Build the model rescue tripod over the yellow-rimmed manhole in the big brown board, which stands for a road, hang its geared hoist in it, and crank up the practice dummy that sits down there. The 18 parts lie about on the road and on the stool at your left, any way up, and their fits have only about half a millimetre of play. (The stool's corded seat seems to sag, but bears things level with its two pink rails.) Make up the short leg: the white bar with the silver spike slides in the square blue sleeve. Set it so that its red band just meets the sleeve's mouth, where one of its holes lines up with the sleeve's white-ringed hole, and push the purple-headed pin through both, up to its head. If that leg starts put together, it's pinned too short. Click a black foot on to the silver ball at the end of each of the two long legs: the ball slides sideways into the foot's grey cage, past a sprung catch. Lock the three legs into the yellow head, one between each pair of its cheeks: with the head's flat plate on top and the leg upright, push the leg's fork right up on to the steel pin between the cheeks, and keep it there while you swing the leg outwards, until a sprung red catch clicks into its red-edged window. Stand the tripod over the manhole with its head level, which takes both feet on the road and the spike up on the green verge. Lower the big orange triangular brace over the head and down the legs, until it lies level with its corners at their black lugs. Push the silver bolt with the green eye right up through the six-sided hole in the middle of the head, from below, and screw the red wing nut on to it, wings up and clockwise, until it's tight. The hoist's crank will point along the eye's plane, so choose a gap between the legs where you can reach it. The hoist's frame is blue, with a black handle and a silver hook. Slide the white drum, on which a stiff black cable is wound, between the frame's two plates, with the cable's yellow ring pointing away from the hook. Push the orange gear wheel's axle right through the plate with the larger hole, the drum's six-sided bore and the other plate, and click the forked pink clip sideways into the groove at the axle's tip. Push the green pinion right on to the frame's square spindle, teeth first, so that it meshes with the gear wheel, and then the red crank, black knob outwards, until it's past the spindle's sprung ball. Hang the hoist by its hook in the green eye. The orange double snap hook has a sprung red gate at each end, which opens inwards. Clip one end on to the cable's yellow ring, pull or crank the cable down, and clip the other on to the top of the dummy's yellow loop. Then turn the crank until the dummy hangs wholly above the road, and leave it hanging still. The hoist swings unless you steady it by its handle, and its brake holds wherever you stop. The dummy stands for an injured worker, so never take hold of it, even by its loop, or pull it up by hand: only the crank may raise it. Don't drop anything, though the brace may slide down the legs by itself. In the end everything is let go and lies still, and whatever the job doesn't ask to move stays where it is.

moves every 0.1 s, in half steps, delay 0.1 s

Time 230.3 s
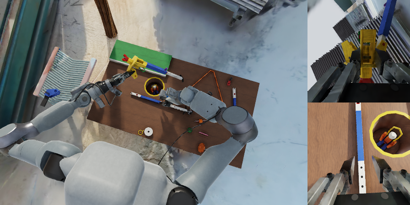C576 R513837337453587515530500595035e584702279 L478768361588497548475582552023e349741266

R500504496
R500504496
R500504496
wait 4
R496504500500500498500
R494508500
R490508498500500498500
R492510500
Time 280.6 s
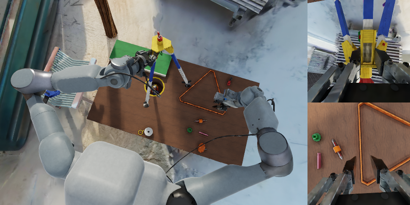C576 R590816326467594510529500596028e603686251 L505741371549560563417511554023e379710321

R502504498 L480520459514504501490
L483516471512502501490
L485512477510502502490
L487510485508502502490
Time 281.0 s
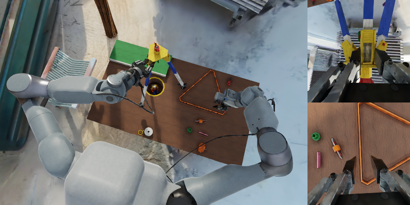C576 R591816326467594510529500596028e603686252 L503745363551555566418506558023e374713318

L489508488506500502490
L492506492506500500490
L492502494
L490502496504498500490
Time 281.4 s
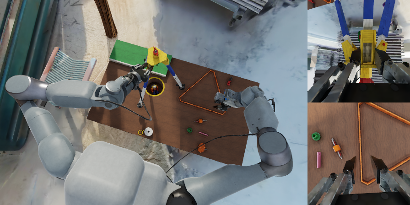C576 R590816326467594510529500596028e603686252 L501746360551553567419504559023e372714316

L492502496506498500490
L492502498
L492502498504500502490
L494498502
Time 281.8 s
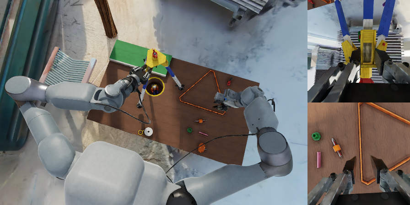C576 R591816326467594510529500596028e603686252 L501747359551552568419502559023e372714315

L494498504
L496498506
L496498506
L496496506
L496496506
L496496506
L496496506
L496496506
L496496506
